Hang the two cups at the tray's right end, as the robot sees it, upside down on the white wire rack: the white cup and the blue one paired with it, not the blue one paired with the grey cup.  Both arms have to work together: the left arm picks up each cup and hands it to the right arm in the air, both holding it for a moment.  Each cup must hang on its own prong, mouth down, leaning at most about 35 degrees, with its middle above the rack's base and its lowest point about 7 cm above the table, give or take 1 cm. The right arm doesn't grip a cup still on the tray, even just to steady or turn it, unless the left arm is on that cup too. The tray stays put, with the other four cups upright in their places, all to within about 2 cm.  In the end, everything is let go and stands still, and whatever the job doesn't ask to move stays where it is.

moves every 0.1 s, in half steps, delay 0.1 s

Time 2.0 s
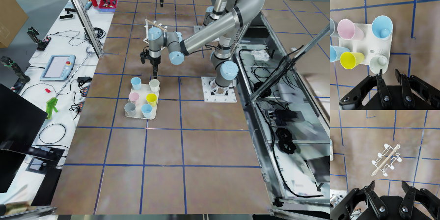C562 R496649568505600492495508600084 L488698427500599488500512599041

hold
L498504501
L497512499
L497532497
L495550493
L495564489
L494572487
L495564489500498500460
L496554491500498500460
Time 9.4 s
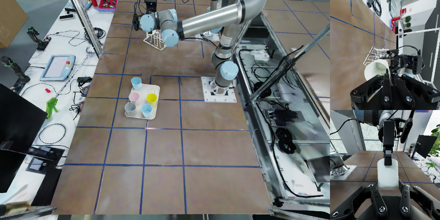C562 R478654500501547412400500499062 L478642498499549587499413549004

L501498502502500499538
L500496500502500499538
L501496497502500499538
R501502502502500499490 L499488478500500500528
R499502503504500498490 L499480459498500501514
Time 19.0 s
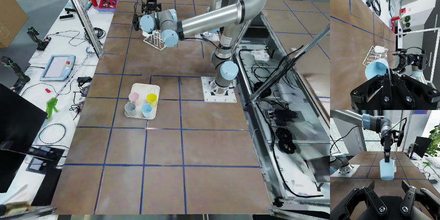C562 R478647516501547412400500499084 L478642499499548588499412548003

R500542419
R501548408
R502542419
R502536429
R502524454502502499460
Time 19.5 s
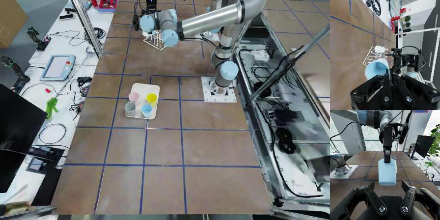C562 R478653504501547412400500499084 L478642499499548588499412548003

R500516470502502499460
R502508484502502499460
R500504491
R500502496501500502460
R501500497501500502460
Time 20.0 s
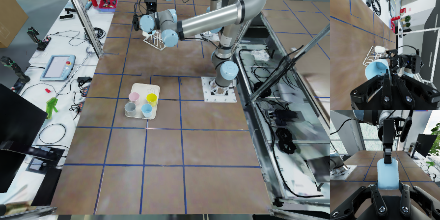C562 R478655501501547412400501499062 L478642498499548588500412548003

R501500497500500500460
R501500497500500500460
L500498500502500499538
L500498500502500499538
L499496498502500499538
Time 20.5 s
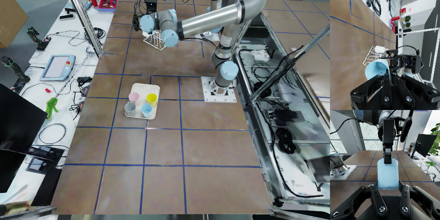C562 R478655501501548412400500500062 L478642498499548588499412548003

L499494494500500500538
R501498502 L499486472500500500528
R501498502503500501490 L500474450500500500514
R503496512514502498490 L500456419500500500540
R504494520526504495490 L502440394500500500540
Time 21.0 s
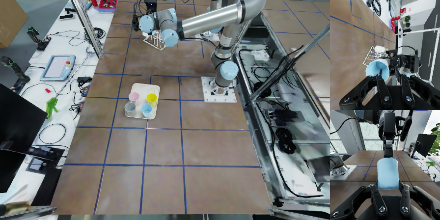C562 R478656501501548412400501500062 L478640495500548588499412548041

R508488538546506491490 L502434384500500500540
R510484552564510487490 L503432381500500500540
R514484566582512484490 L503444401501500502531
R517482578594514481490 L502454420499500503516
R517482584600514480490 L503470446
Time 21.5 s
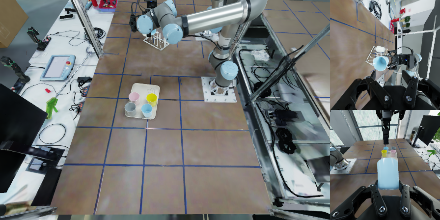C562 R479655506501569427400506504062 L478632480500548588499412548081

R519484590604516479490 L503480468
R520486592607516480490 L503488481
R520492592609516479490 L502494490
R520498592609516479490 L500496496
R518502592609516479490
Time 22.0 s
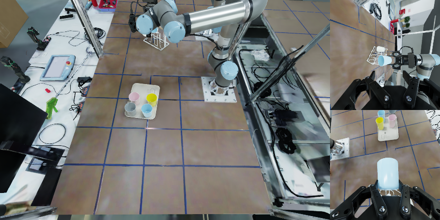C562 R482654519508596474402512517062 L478629475500548588499412548083

R518508590609516479490
R518512590609516479490
R517518589609514479490
R517520589609514479490
R516522582600512480490
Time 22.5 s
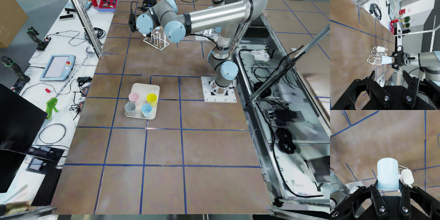C562 R486657534521592534406509534062 L478628474499548588500412548083

R515522574594512481490
R510518559575510487490
R507514545559508490490
R504510529539504494490
R501506517523502497490
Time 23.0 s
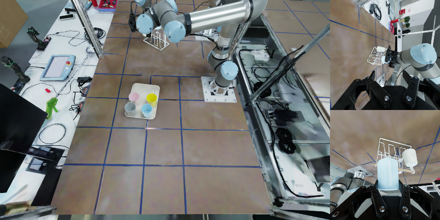C562 R488660544531568566409501542062 L478628474499548588500412548083

R500502509512500497490
hold
hold
hold
hold
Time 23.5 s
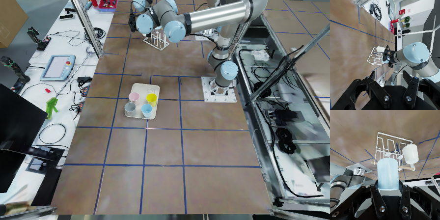C562 R488660545532564569409500542062 L478628474499548588500412548083

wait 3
R500514500
R501526502
R502560504
R502588505
R503614507
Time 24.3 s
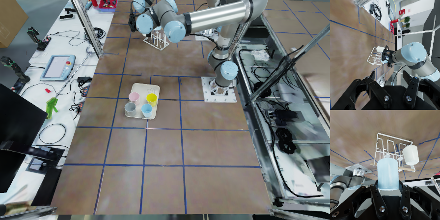C562 R488663545532565569409500542062 L478628474499548588500412548083

R502630510
R505628511
R506622513
R508604514
R508590514
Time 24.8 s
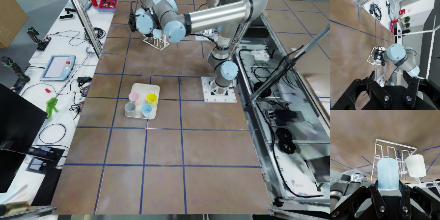C562 R488683547532565569409500542062 L478628474499548588500412548083

R508570514
R507554512
R506536508502500499514
R502522505502500499510
R502512504500500500510
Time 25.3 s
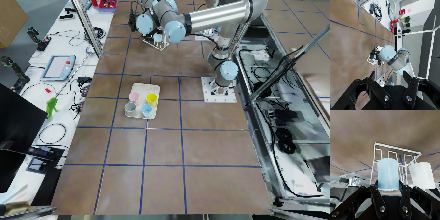C562 R489691548532564570409500541062 L478628474499548588500412548083

R502508504500500500510
R501504502500500500509
hold
hold
hold
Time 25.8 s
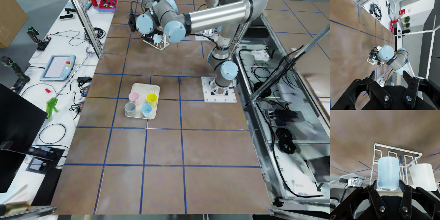C562 R489692548532564570409500541071 L478628474499548588500412548083

hold
R497492493
R494486485
R486462467
R478442449
R472412436500502500512
R468388427500502500512
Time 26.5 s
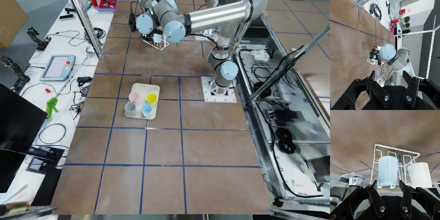C562 R488689545532564570409500541071 L478628474499548588500412548083

R471376428500500500512
R473372433500500500512
R479390446
R486412458
R492442471
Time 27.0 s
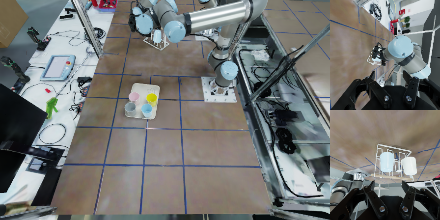C562 R483671536532564570409500542084 L478628474499548588500412548083

R496464482
R498482490
R499492494
R500496496
hold
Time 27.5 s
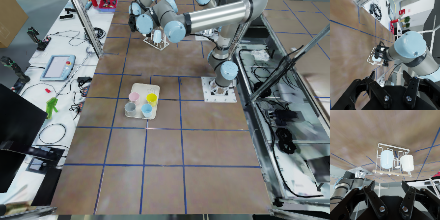C562 R482665533532564570409500542084 L478628474499548588500412548083

hold
hold
hold
hold
hold
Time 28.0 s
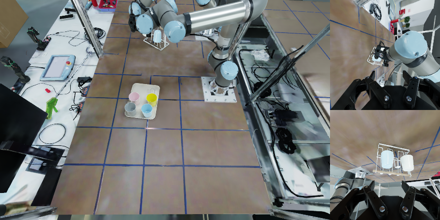C562 R482665533532564570409500542084 L478628474499548588500412548083

hold
hold
hold
hold
hold
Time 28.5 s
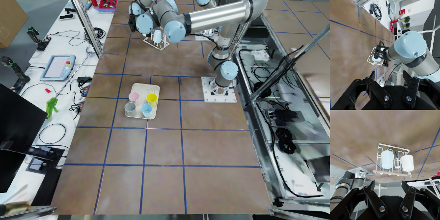C562 R482666533532564570409500542084 L478628474499548588500412548083

hold
hold
hold
hold
hold
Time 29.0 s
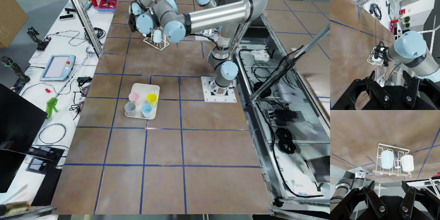C562 R482666533532564570409500542084 L478628474499548588500412548083

done
